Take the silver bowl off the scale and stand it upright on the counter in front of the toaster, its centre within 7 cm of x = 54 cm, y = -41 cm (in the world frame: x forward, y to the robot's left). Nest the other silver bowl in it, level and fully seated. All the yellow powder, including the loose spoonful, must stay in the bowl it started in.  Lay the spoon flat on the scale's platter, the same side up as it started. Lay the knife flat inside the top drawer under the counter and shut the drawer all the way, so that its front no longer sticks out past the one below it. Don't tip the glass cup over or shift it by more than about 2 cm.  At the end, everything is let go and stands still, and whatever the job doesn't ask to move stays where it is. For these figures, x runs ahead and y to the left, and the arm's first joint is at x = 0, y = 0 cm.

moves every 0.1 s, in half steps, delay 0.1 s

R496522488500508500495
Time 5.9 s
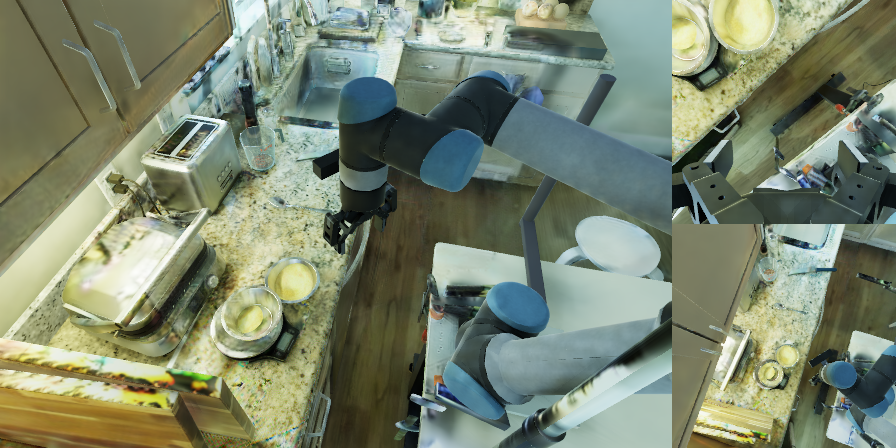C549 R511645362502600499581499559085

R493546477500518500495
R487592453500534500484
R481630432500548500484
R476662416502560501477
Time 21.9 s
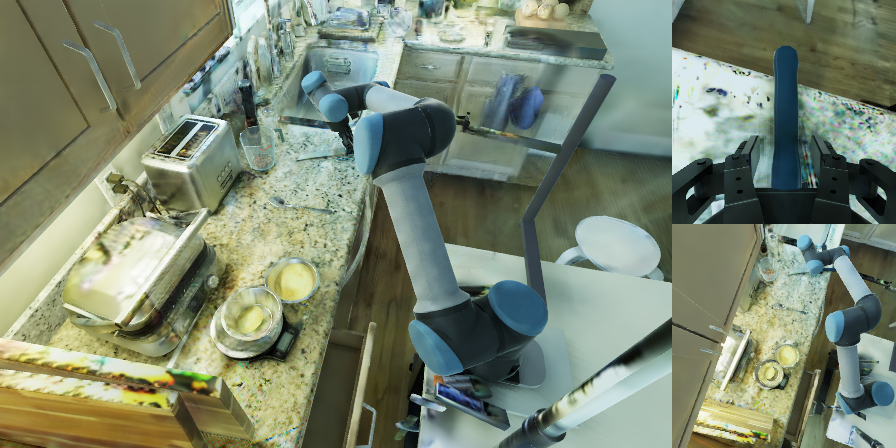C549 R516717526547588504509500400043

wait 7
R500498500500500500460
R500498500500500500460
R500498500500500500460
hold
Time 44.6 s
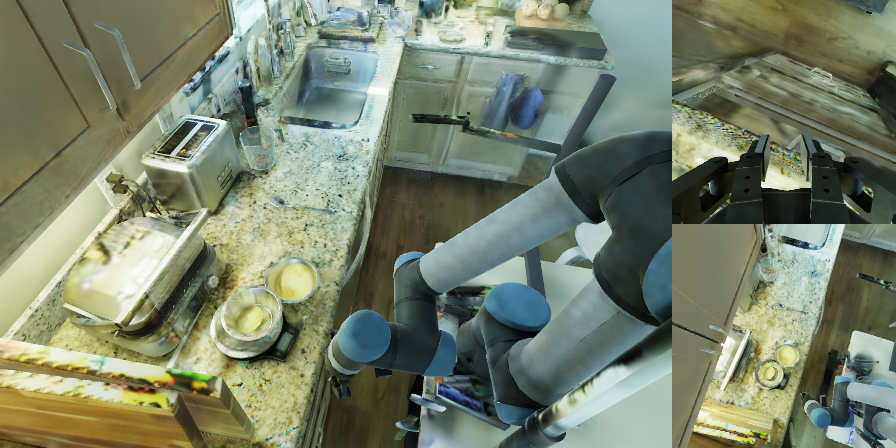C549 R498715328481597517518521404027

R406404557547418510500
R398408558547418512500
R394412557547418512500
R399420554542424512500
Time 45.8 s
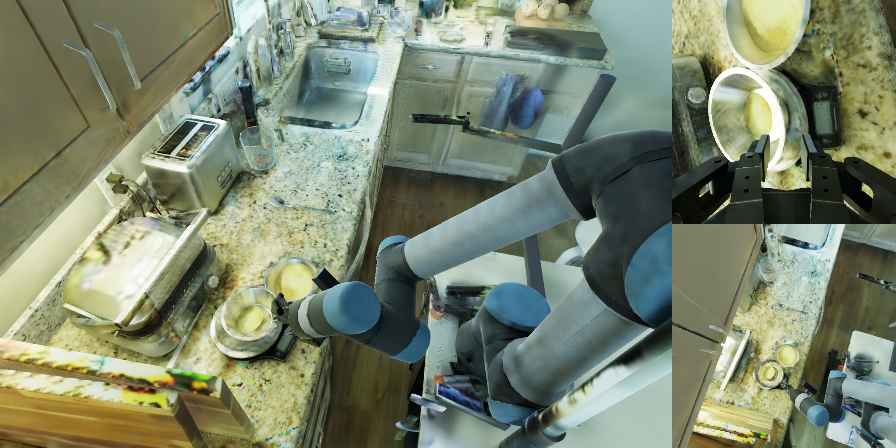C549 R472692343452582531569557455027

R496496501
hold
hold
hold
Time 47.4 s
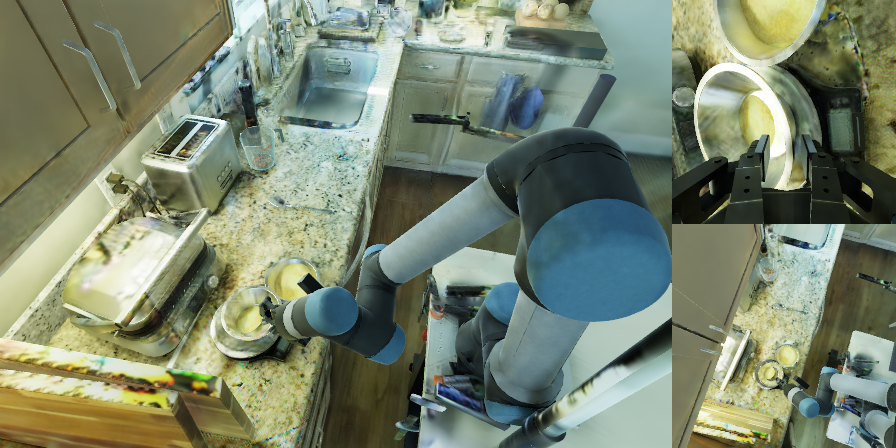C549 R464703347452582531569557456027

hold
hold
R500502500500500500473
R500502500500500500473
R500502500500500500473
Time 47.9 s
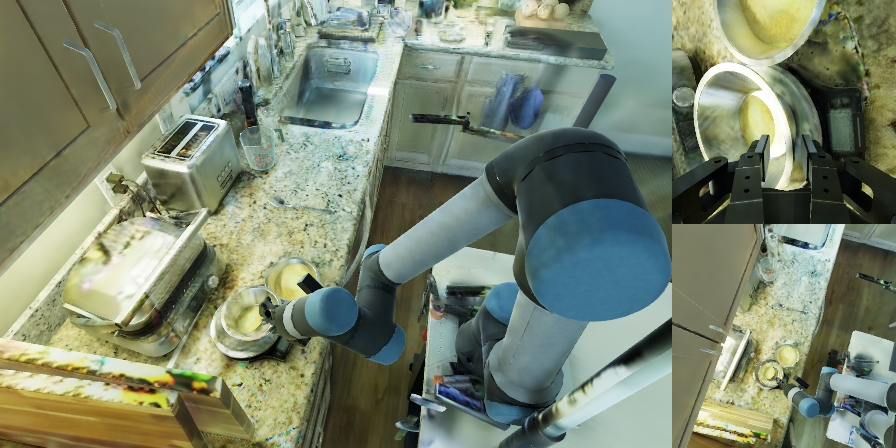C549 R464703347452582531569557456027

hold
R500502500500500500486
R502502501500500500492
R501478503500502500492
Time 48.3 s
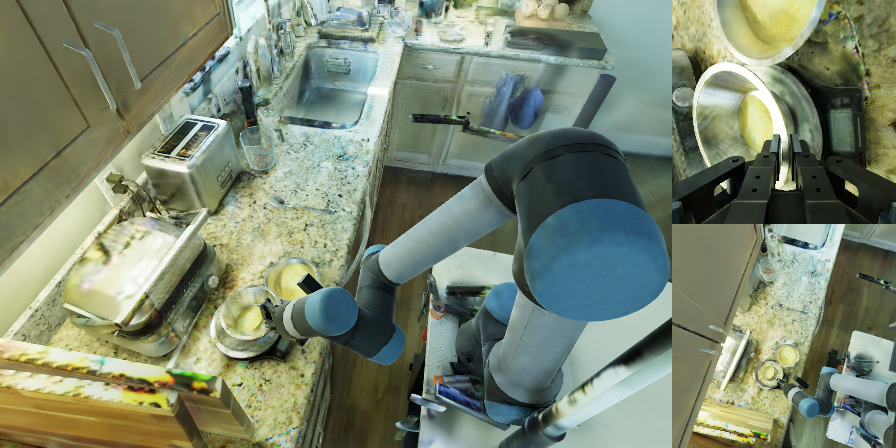C549 R464703347451582531569557456009

R502456505500502500492
R505436529500508500492
R507424553500514500492
R518430601500522500492
R526442640500530500492
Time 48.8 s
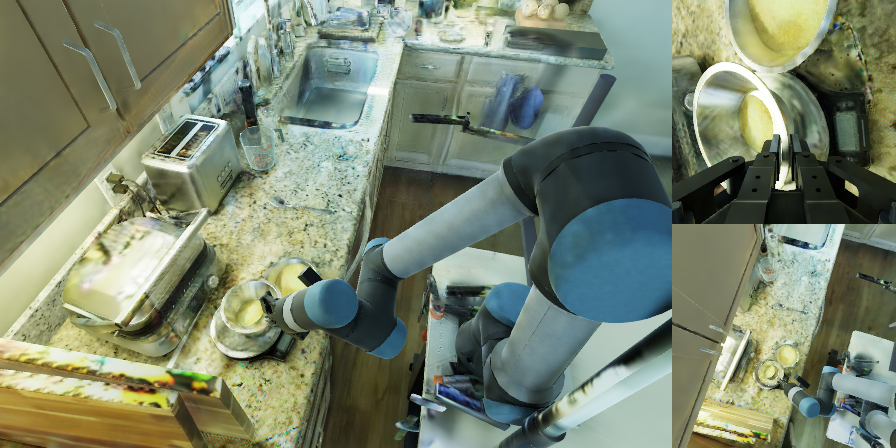C549 R464698350453582532568557454009

R536460673502538501492
R541474696502542501492
R545486708501544503492
R547494713499544502492
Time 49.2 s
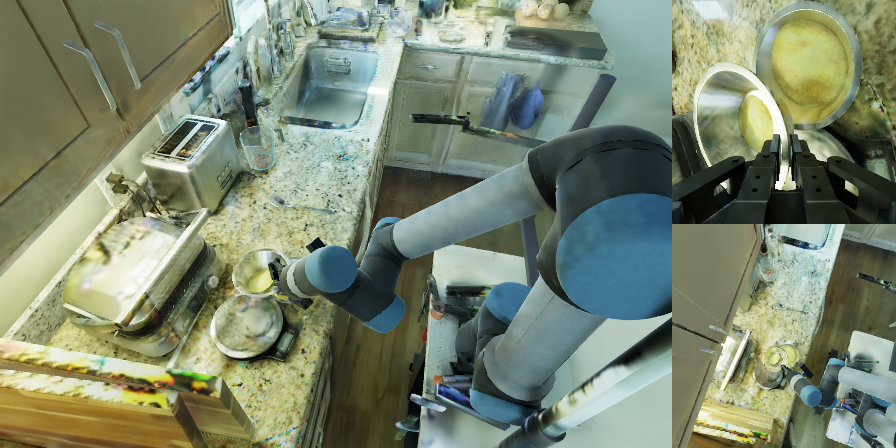C549 R468693369458582538561557445009

R549500716499544502492
R550504718500544500492
R548506717500544500492
R547508719502544501492
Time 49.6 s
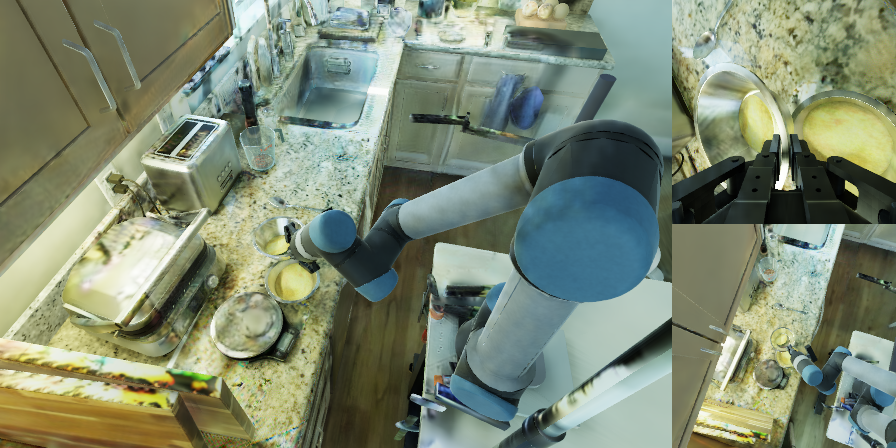C549 R474693394466582545550557434009

R547510719502544501492
R545510721502544501492
R545512721502544501492
R545514721502544501492
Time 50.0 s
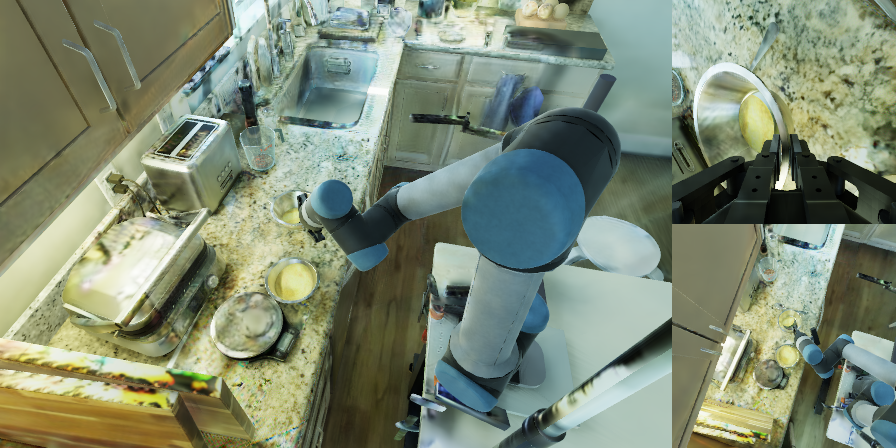C549 R479695420475582551537557427009

R545518721502544501492
R545522719500544500492
R540534702500540500492
R537544686500536500492
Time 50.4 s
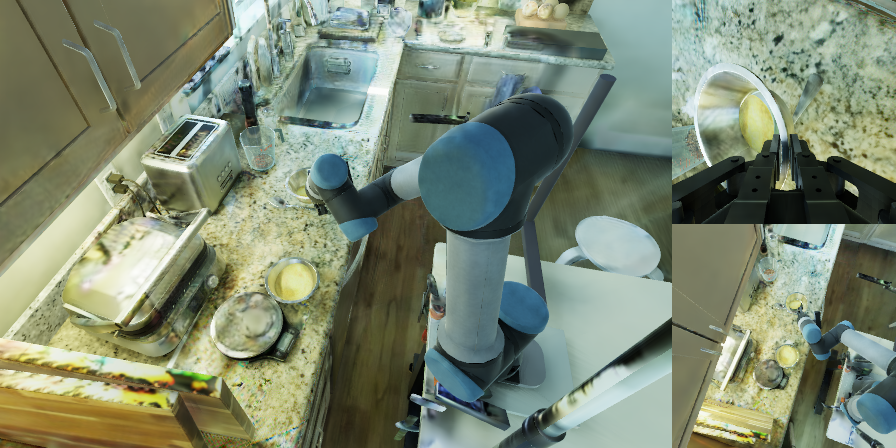C549 R484697446484582555523557421009

R529560643500528500492
R522572607500522500492
R515568568502514501492
R507562541502508501492
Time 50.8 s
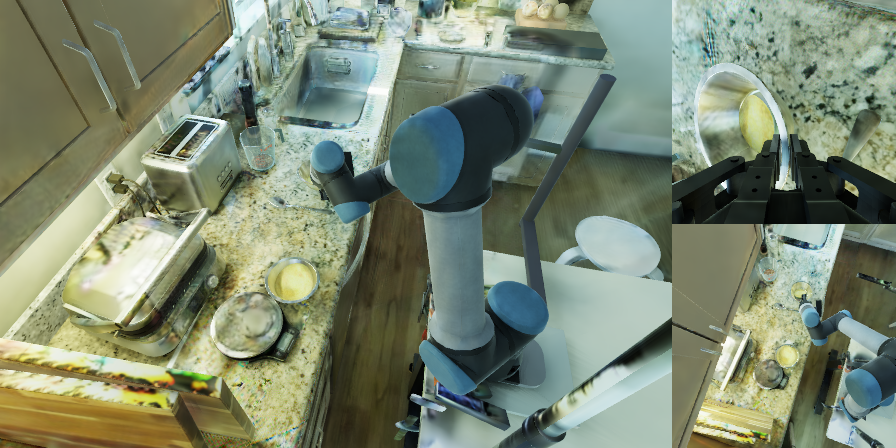C549 R488704464491582556513557419009

R505542523
R502526513
R501512509
R500504506
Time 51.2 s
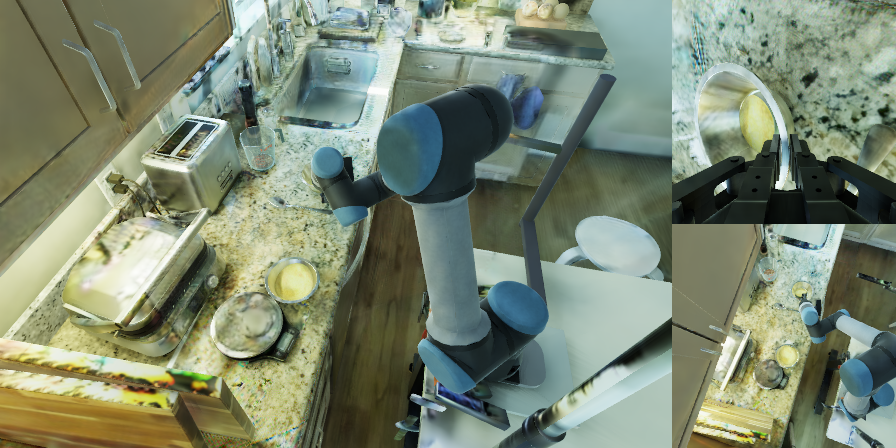C549 R489710468493582557511557419009

R501500504
R501498504
hold
hold
hold
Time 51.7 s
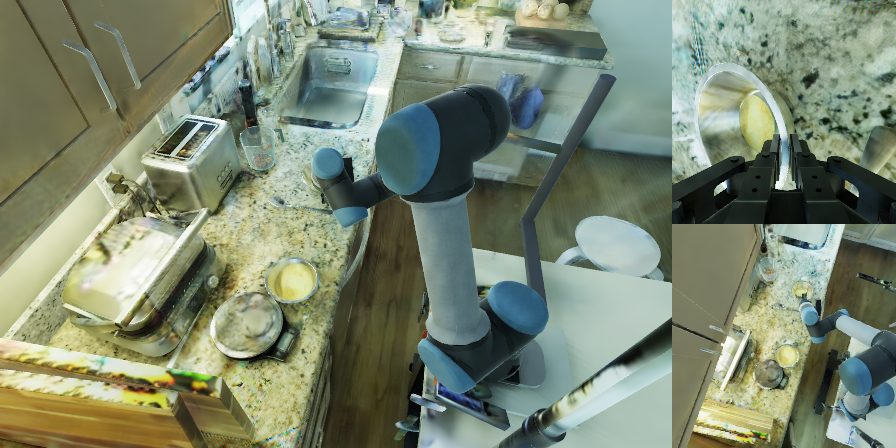C549 R489711468493582557511557419009

hold
hold
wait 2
R499500497500500500520
R499498497500500500520
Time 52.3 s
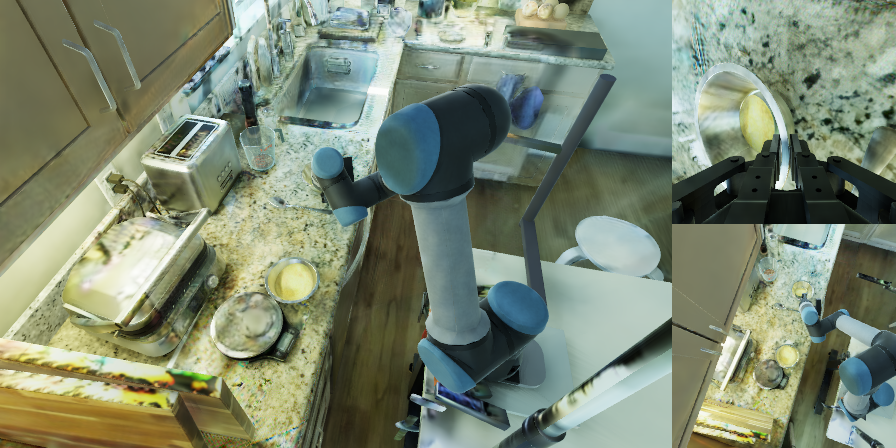C549 R489711468493582557511558419008

R499498497500500500520
R499498497500500500520
R501480485500500500511
R503462473
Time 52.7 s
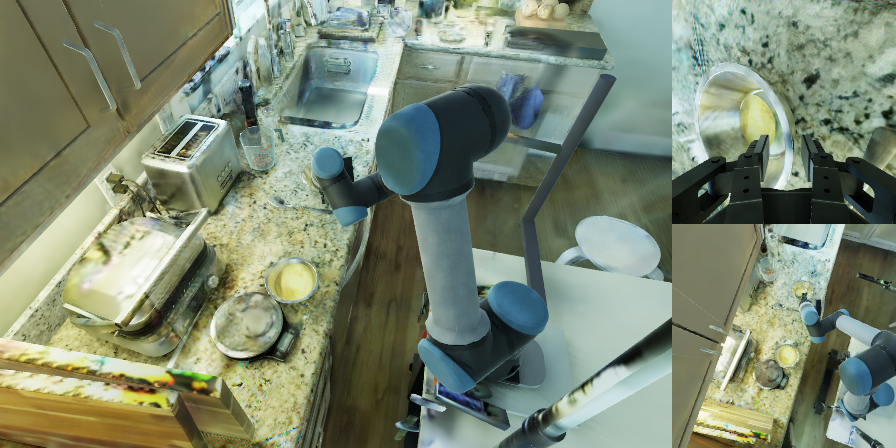C549 R489711468493582557511557419028

R497446459494504500500
R490438450489506501500
R467450448472518501494
R445464450459526503494
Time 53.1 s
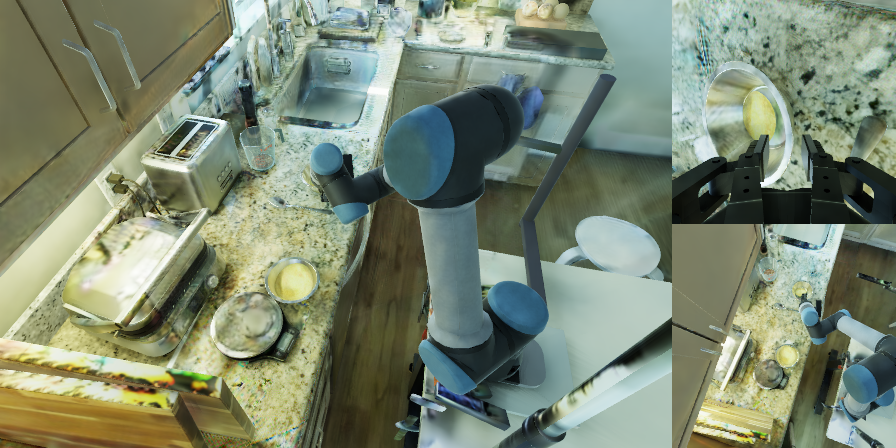C549 R489705464493583555510556418028

R424482457446536503493
R410496461438542502490
R408504466438542502500
R410510471440540503500
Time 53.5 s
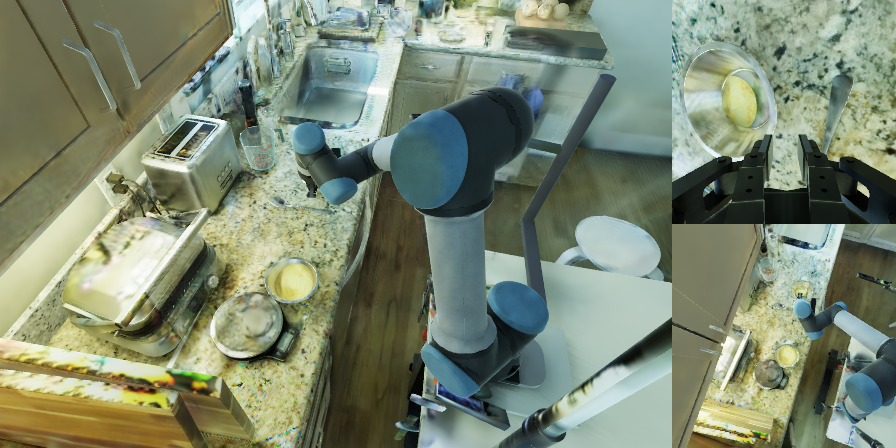C549 R481703459499592538498538408022

R426512477451532502500
R441512482460526501500
R460510488472518501500
R475508492483510500500
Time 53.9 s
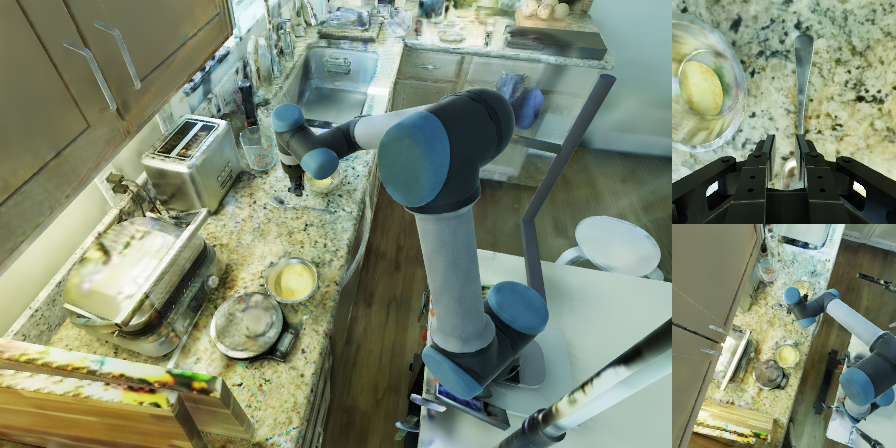C549 R471703457502598518484518403018

R487506495492506499500
R492504497
R496504499
R498504499
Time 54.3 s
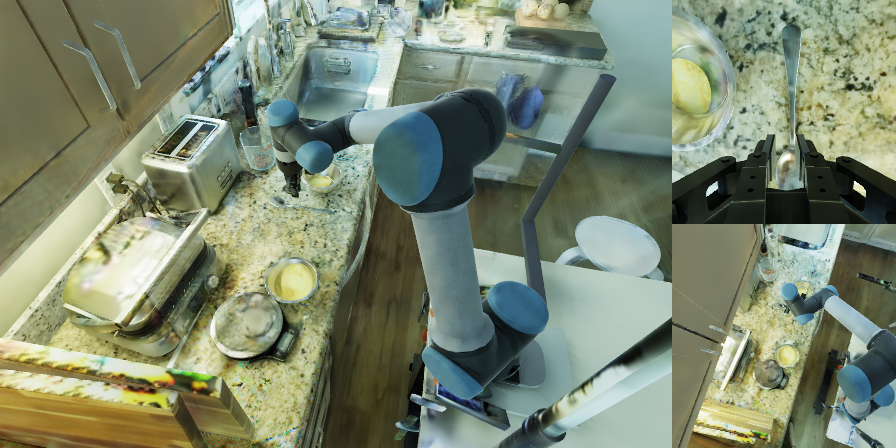C549 R469704456502599513480513403018

R498504499
hold
hold
hold
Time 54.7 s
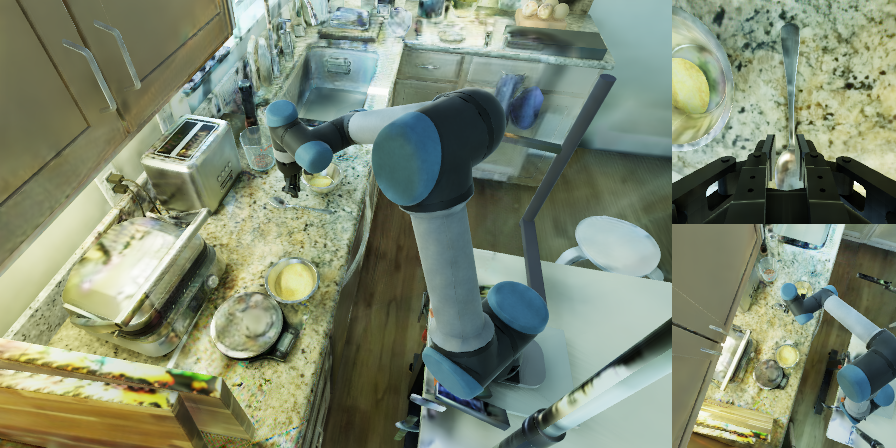C549 R469704456503599512480512403018

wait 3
R497520501489496502500
R495542502477494505500
R493564502475494506500
R495578502477494505500
R497574501484496503500
